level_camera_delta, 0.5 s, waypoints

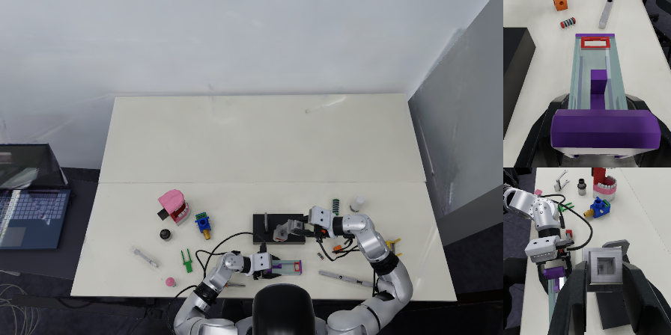R 116 926 287, -86 49 14, 16 1 99, 24. L 67 1113 213, 88 47 1, 1 0 -100, 40. Camera 1138, -1 89 45, 100 1 0

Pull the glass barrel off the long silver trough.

R500500500500500500476 L500500500499500500513
